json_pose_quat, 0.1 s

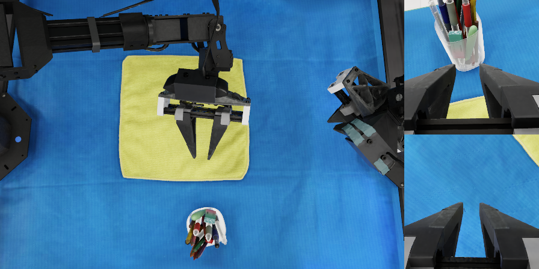R 2 -249 167, 0 37 -93, 66 69 28, 14. L -52 -4 178, -87 6 -49, 14 98 -12, 20. Camera -162 4 791, 22 -1 -98, 1 -100 2
{"right": {"position": [0.002, -0.249, 0.167], "rotation": [0.066, -0.349, -0.917, -0.179], "gripper": 0.014}, "left": {"position": [-0.052, -0.004, 0.178], "rotation": [0.504, -0.088, -0.859, 0.016], "gripper": 0.020}}

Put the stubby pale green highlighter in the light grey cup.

{"left": {"position": [-0.052, -0.007, 0.185], "rotation": [0.500, -0.091, -0.861, 0.024], "gripper": 0.021}}
